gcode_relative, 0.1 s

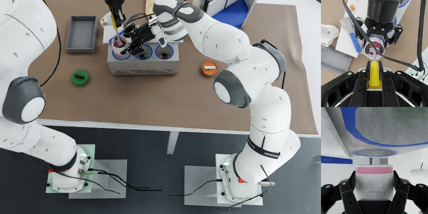R 465 182 167, -30 86 -41, -94 -33 0, 70. L 469 173 320, -3 7 -100, -88 -48 0, 18. Camera -187 -27 1094, 37 1 -93, 6 -100 1

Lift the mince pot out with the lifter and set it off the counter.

T1 G91 G1 X0.2 Y-1.1 Z0.0 A0.0 B0.0 C0.0 S30.2
T2 G91 G1 X1.1 Y-0.4 Z-0.4 A0.0 B-0.1 C0.6 S0.2
